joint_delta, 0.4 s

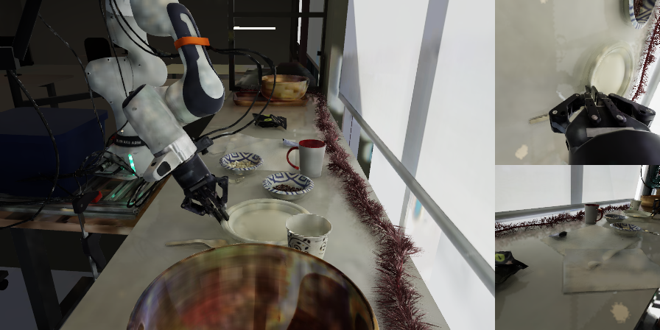R joints -51 16 0 -136 75 154 -34, 371 -398 44, 52 2 -85, 85 7 52, 11. Camera 509 -1140 477, -10 92 -37, 99 10 0

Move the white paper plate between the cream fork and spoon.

R499473496477476480516489
